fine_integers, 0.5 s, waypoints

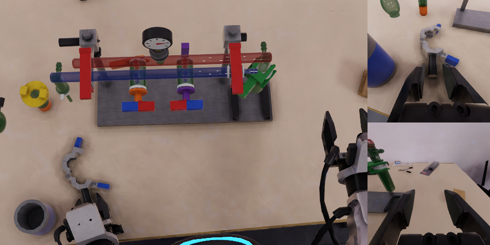R 299 -246 163, 99 2 -16, 2 -100 -1, 52. L 210 194 14, 83 24 -50, 27 -96 0, 31. Camera 82 29 927, 28 -2 -96, -6 -100 0
29889,-24630,16264,-23752,-154,-20261,5232,21037,19405,1426,-25849,-3645,-14908,3070

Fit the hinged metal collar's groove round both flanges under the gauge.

29867,-24627,16243,-23730,-166,-20275,5290,21093,19478,1258,-25864,-3659,-14851,0
